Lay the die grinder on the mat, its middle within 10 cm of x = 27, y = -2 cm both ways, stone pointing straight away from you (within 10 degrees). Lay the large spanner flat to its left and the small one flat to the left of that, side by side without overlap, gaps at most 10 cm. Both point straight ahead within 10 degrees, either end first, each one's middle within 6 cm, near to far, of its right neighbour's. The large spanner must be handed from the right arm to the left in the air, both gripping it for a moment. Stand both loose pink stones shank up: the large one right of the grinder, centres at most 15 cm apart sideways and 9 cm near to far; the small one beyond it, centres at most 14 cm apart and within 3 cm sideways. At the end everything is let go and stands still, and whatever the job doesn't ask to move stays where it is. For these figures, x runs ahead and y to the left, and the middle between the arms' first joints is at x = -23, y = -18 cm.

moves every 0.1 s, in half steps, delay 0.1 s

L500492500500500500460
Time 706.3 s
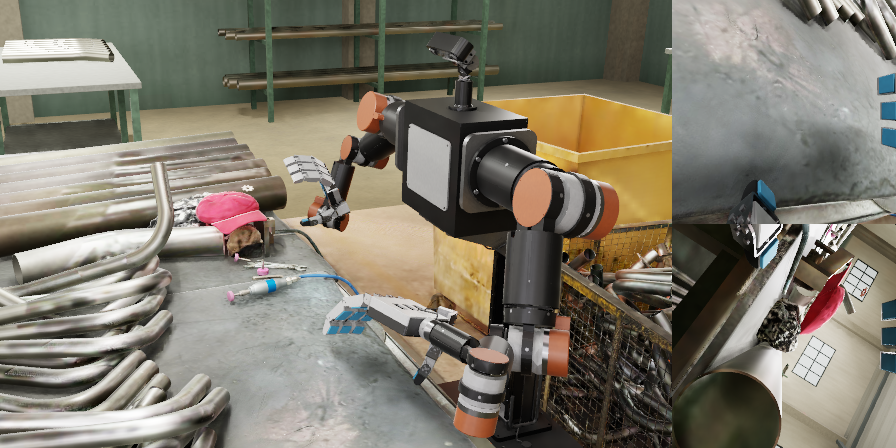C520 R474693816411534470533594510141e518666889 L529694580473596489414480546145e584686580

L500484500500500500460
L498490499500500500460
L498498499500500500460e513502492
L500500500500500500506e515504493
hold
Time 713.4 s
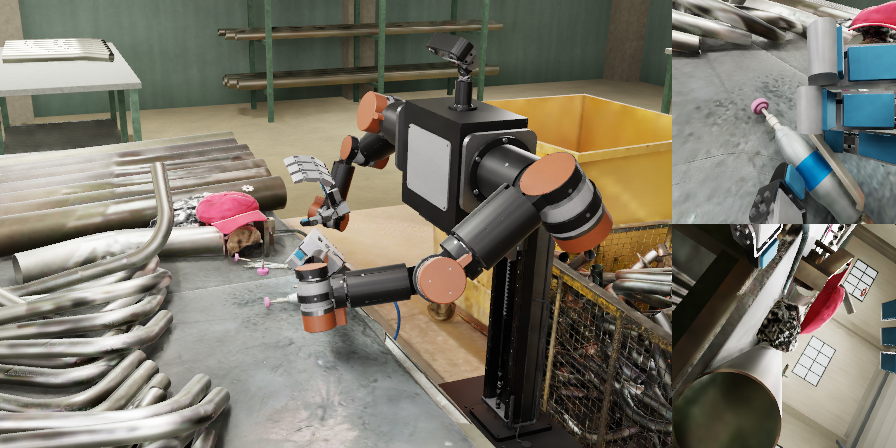C520 R474693816411534470533594510141e518666889 L483700669434575501476477594000e552661607

L500506500e499500502
hold
hold
hold
hold
L499500502500500500540
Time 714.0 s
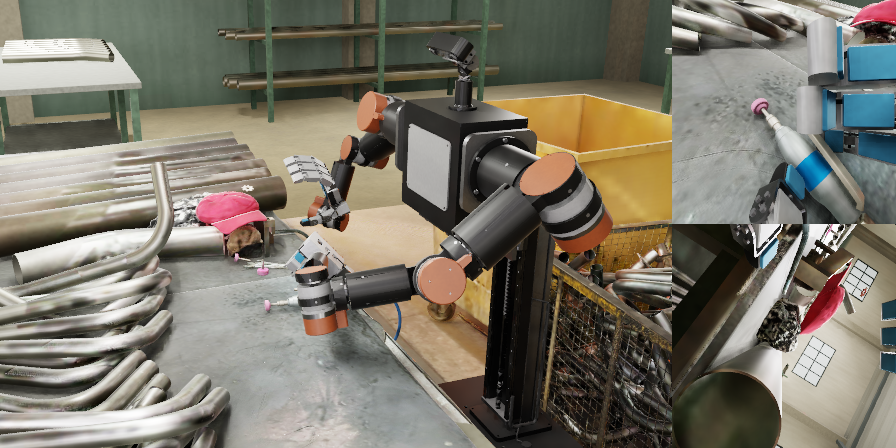C520 R474693816411534470533594510141e518666889 L483700669434575501476477594000e552661607

L499500502500500500540
L500500500500500500534
L500500500500500500516
L500500500500500500507
hold
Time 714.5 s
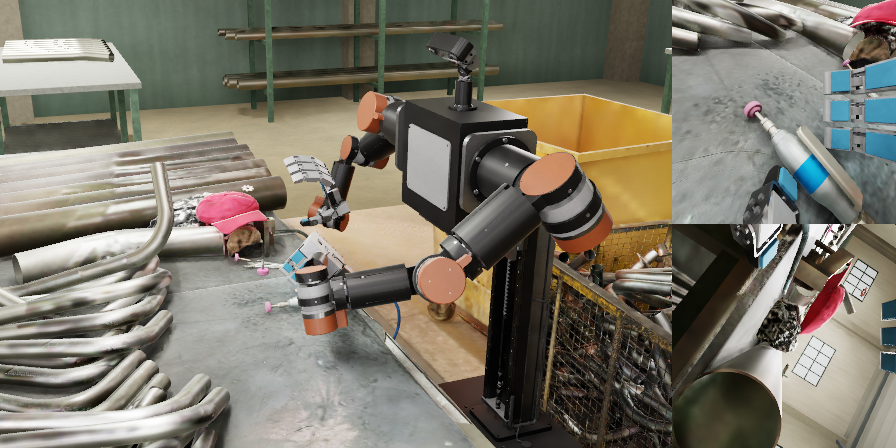C520 R474693816411534470533594510141e518666889 L483700670434575501476477594050e552661607

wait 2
L500492500
L500484500
L500478500
L500474500
L500472500
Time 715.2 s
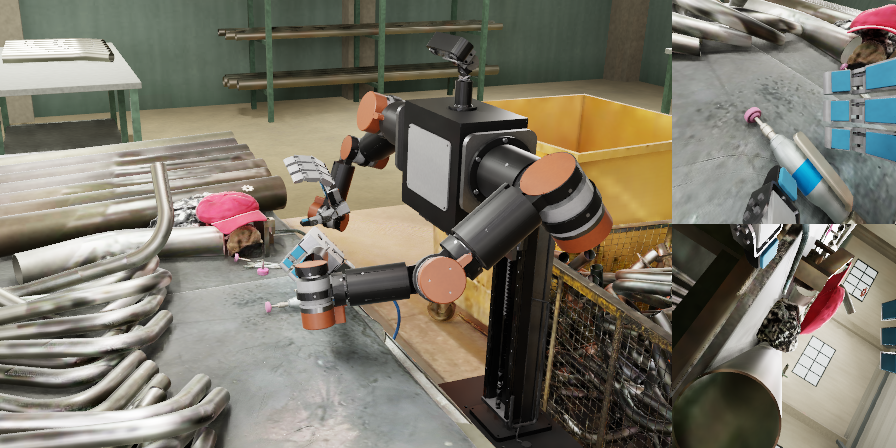C520 R474693816411534470533594510141e518666889 L483696670434575501476477594050e552660607

L500480500
L499482496
L499476491
L500474489
L500474489
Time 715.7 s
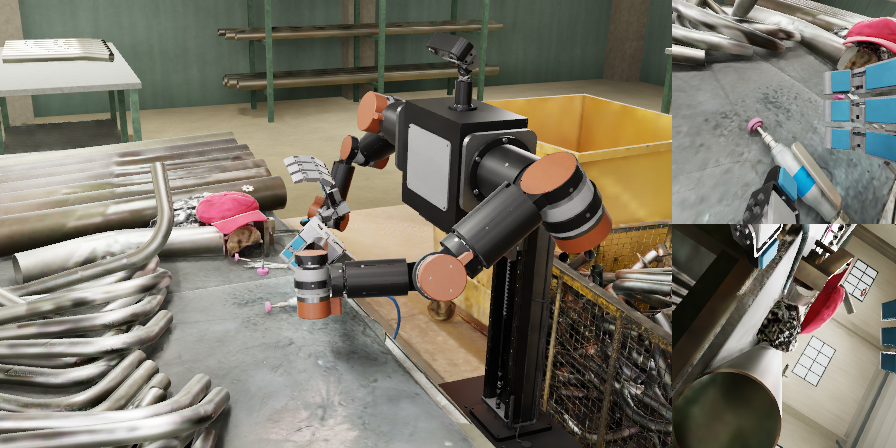C520 R474693816411534470533594510141e518666889 L483690669434575501476477594050e551659605

L499474491
L500482494
L500486487
L500486481
L499484478
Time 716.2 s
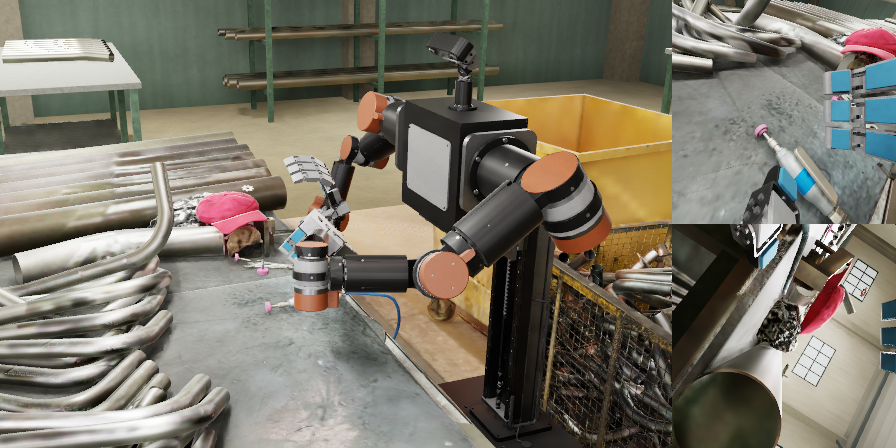C520 R474693816411534470533594510141e518666889 L483685666434575501476477594050e551657603

L500484477
L500484477
L499484478
L499482478
L500486481
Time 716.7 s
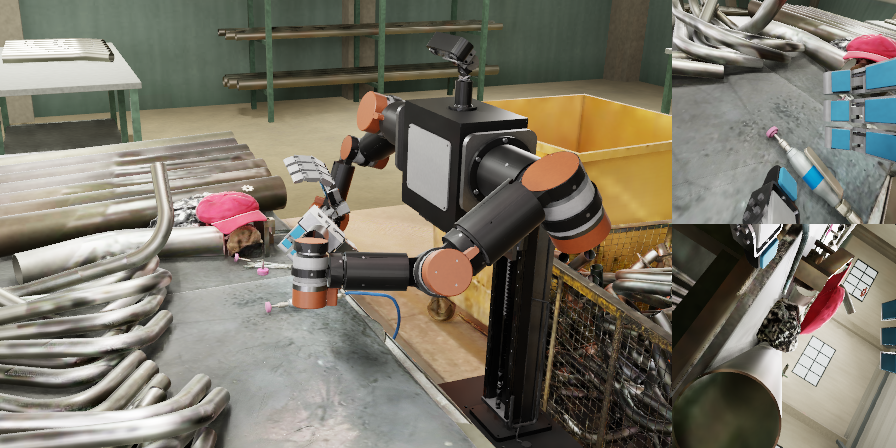C520 R474693816411534470533594510141e518666889 L483680660434575501476477594050e551655600

L499494491
hold
hold
hold
R500488500500500500460
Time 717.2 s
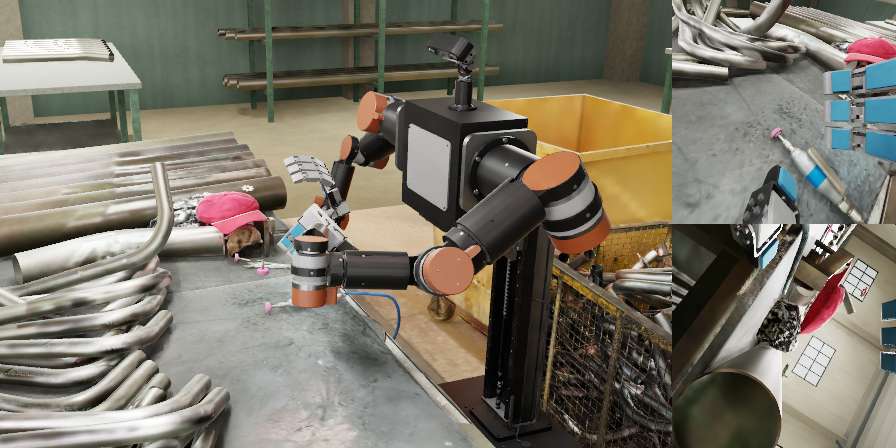C520 R474693816411534470533594510141e518666889 L483679658434575501476477594050e550654599

R500476500500500500460
R500472500500500500460
R500472500500500500460
R499472502500500500496
R499472502500500500492
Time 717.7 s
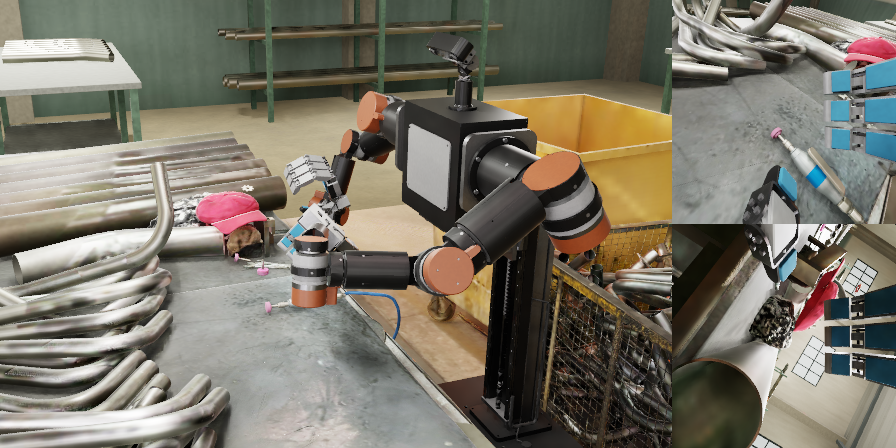C520 R474685816411535470533594510050e518661892 L483679658434575501476477594050e550654599

R500472500500500500495
R500484500
R500484500
R500474500
R499472502
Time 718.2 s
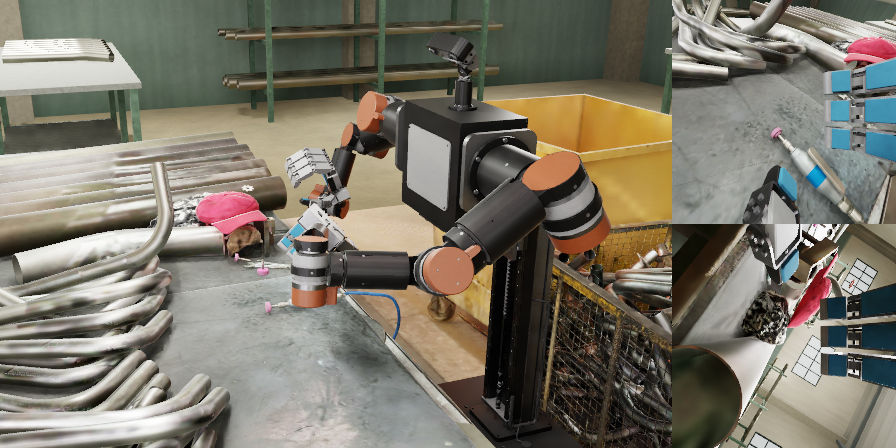C520 R474679816411535470533594510041e519656895 L483679658434575501476477594050e550654599

R500472500
R500472500
R499474502
R500472500
R500482500
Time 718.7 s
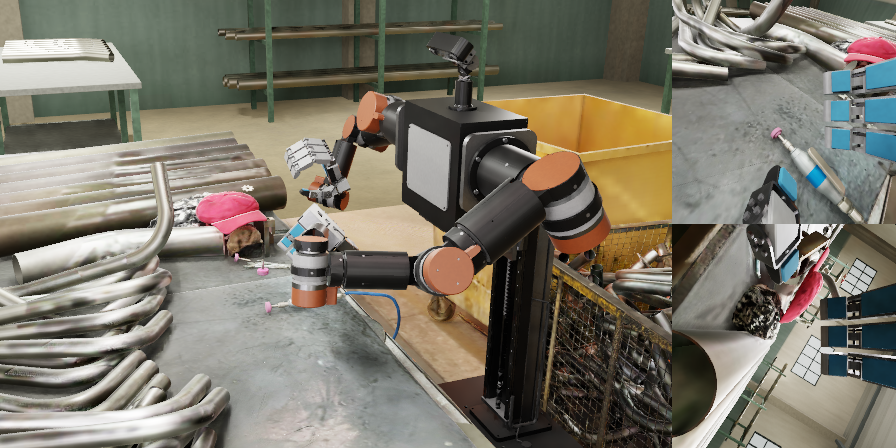C520 R474672816411535470533594510041e520651898 L483679658434575501476477594050e550654599

R499496502
hold
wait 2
R498502493498502499500e499508497
R492508476492506493500e494526487
R485516452485508484500e488550474
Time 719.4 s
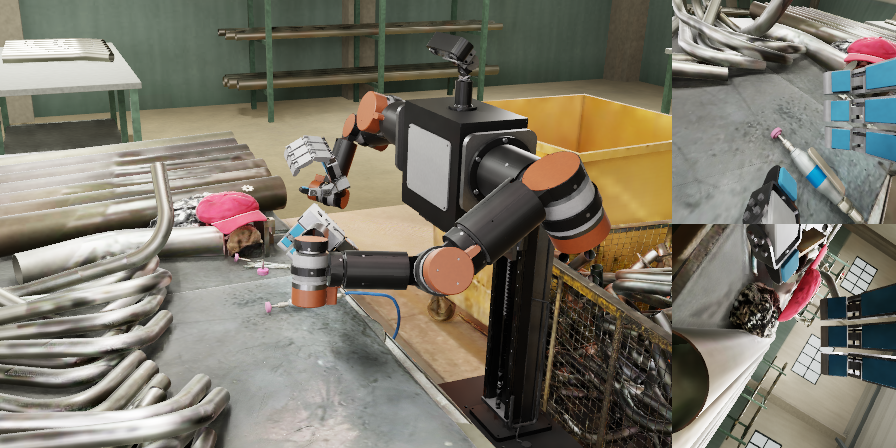C520 R473672815411535471535594508041e520652897 L483679658434575501476477594050e550654599

R484524426478512477500e484572460
R486530404475512470500e484590443
R495532383474508461500e485594429
R510530361476504455500e486598410
R529526343477496451500e491596395
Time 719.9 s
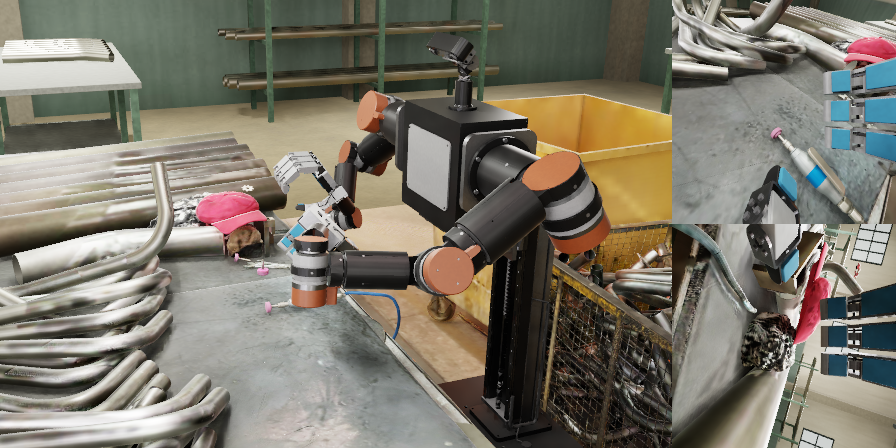C520 R470680790421554472559579485042e516672882 L483679658434575501476477594050e550654599

R551516334480488450500e496586386
R573500326483480452500e502576377
R591480331486474457500e506560377
R602466347488470464500e512546383
R606454366489468471500e515532393
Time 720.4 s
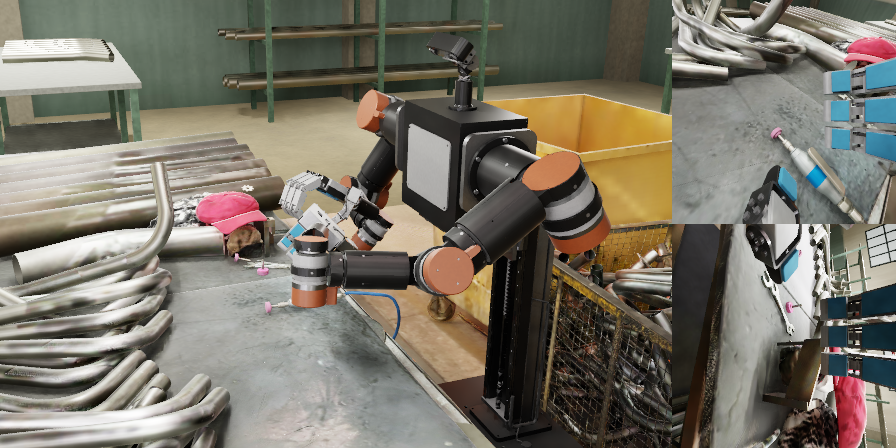C520 R490680742461578451591540491042e516693850 L483679658434575501476477594050e550654599

R597450395490470480500e513520411
R578456426492476487500e511512434
R545472459496486492500e508506460
R516488485499494497500e504502484
R503498497
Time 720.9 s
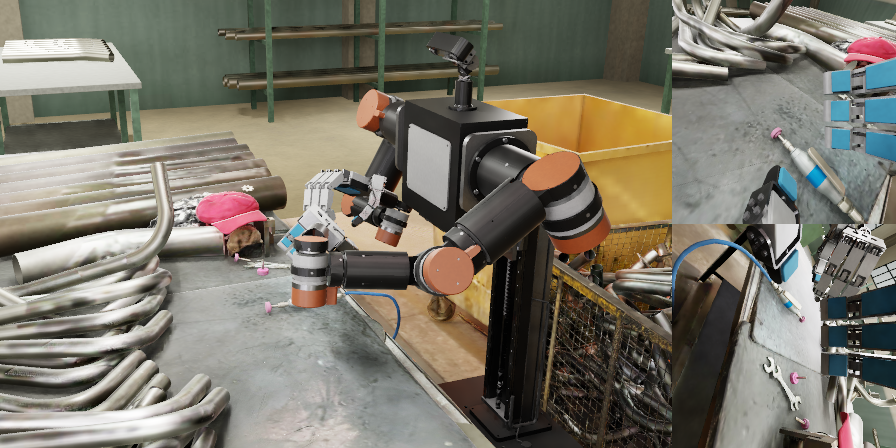C520 R506671725479579442595530506042e519697834 L483679658434575501476477594050e550654599

hold
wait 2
R494504498503502499500e501500496
R477510494507506498500e495498490
R455518488513510500500e487496483
R436526483519514500500e480492474
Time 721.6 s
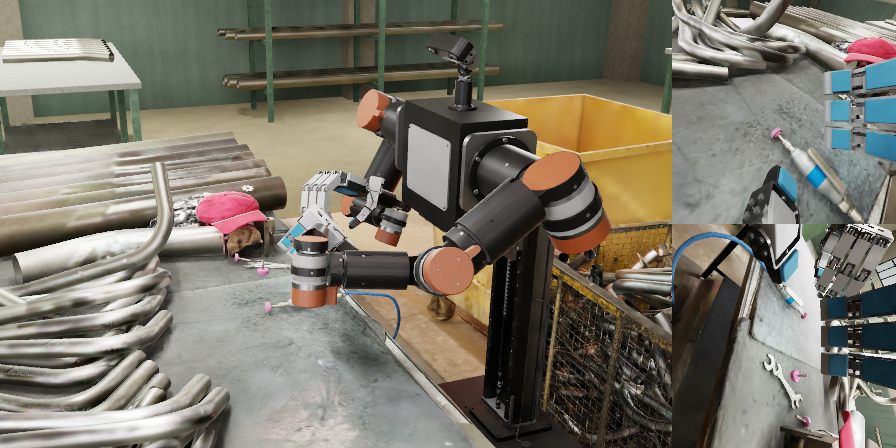C520 R503673724478581446596529504042e518696832 L483679658434575501476477594050e550654599

R419530482526516499500e474490467
R411532483529518496500e471486462
R405532485532518494500e469482455
R407530486534516493500e466478454
R412526490533516491500e467476450
